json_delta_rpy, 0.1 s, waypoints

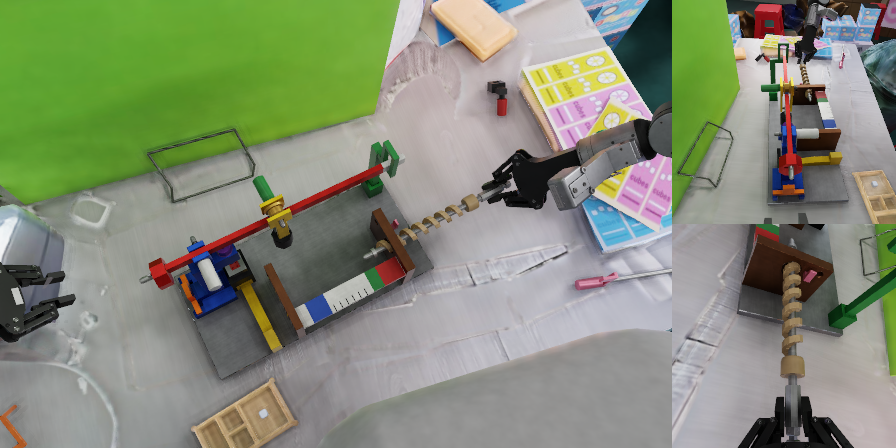R 379 -280 69, 18 74 -64, 90 14 41, 14. L 380 318 233, 12 -79 -61, -99 -15 0, 25. Camera 117 64 928, 32 -11 -94, -32 -95 0

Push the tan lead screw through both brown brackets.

{"right": {"position": {"x": -2.0, "y": 8.9, "z": 0.0}, "rotation": {"roll": -0.1, "pitch": 0.1, "yaw": 0.1}, "grip": 0.00}, "left": {"position": {"x": 0.1, "y": 0.3, "z": 0.0}, "rotation": {"roll": -0.1, "pitch": -0.5, "yaw": -0.3}, "grip": 0.37}}
